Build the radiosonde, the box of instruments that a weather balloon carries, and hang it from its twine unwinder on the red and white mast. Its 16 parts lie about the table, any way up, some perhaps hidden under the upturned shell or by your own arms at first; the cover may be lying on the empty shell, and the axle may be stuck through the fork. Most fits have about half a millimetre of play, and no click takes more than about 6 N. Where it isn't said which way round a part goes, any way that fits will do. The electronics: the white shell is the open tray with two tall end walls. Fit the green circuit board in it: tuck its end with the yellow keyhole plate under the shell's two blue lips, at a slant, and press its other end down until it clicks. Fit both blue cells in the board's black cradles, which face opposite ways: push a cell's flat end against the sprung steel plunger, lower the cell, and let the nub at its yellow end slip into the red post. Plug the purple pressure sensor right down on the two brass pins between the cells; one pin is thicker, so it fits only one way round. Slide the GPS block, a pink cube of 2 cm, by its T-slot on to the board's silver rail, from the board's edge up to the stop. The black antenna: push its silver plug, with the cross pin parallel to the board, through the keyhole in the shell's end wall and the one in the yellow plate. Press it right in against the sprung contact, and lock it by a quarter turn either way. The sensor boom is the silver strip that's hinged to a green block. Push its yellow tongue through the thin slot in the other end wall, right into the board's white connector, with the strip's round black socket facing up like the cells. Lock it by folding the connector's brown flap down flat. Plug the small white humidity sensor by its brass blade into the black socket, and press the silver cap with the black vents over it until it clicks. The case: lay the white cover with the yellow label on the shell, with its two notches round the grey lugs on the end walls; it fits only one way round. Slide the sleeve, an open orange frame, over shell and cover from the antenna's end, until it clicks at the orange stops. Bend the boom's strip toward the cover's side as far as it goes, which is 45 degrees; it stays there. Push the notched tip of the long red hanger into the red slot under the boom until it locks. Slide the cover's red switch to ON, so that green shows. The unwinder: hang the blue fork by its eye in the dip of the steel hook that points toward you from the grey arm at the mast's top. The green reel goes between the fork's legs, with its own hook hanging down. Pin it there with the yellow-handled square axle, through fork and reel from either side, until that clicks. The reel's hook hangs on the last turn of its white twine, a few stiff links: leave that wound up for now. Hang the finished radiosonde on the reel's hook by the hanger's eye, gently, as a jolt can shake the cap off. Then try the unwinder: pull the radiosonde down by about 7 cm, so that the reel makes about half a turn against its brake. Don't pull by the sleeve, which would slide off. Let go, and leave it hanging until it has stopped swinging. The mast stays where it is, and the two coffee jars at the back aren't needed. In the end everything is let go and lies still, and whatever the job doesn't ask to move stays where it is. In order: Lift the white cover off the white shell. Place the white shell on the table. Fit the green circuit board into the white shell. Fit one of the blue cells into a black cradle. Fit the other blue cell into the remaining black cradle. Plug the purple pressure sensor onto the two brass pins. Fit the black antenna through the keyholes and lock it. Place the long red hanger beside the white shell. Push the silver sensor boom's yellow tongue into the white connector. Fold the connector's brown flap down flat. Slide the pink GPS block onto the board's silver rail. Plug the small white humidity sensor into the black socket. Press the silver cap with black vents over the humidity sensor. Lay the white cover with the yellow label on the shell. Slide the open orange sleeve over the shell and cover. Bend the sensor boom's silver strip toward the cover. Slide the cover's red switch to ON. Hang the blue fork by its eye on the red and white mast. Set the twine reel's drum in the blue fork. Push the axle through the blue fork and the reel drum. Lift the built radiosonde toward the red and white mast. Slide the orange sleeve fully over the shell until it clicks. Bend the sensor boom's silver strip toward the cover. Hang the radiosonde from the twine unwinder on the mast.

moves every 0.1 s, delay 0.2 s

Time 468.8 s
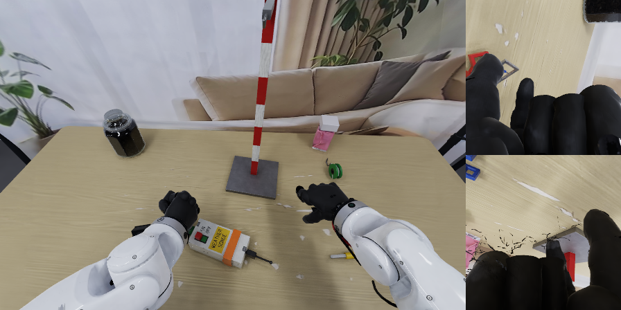C548 R551635323456589510493508401041e590587207 L458631317451585519537501593031e400584225

R524499507499499496500 L503495500
R524500507499498497500 L503495500
R529502508498497495500 L503495499
R537500511498498494500 L503494500
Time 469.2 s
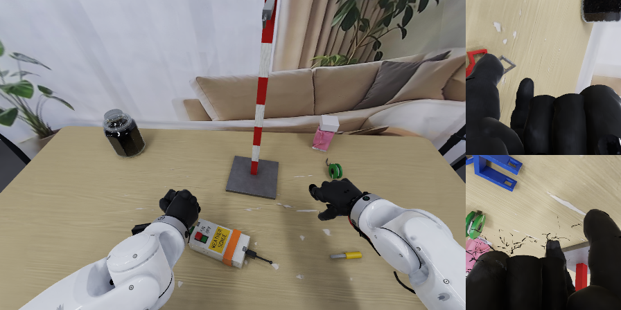C548 R562636325462592506497506400041e594584210 L459630317451585519537501593031e401584226

R523499508499498496500 L502495500
R519499507499499497500 L502495500
R517500506499499497500 L503496500
R518499506500499497500 L503496500
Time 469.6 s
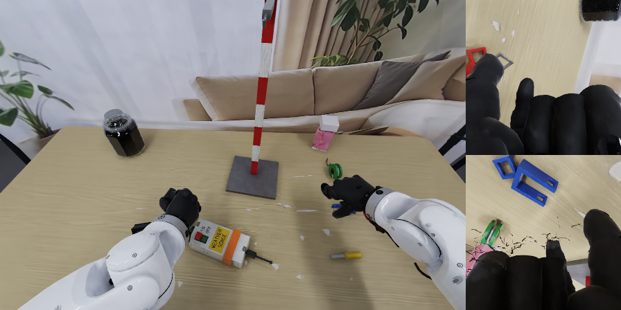C548 R573637328468595502501502400041e598581213 L459628316451585519537501593031e401584226

R514499504500498498500 L502497500
R511499504 L502497500
R509499504500499499500 L501497500
R507499504 L502497500
